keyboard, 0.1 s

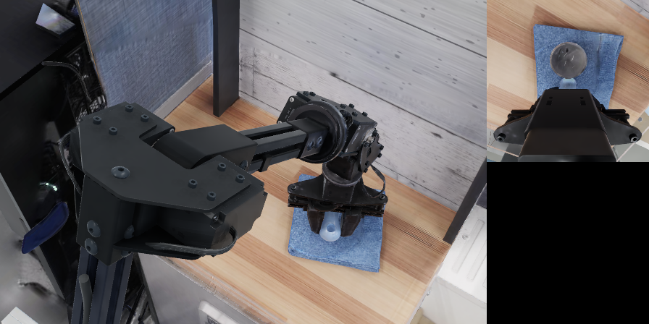R 97 586 357, -1 100 0, 99 1 -13, 22. Camera 625, 0 80 60, 100 0 0

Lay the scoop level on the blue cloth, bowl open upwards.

> f3 x16
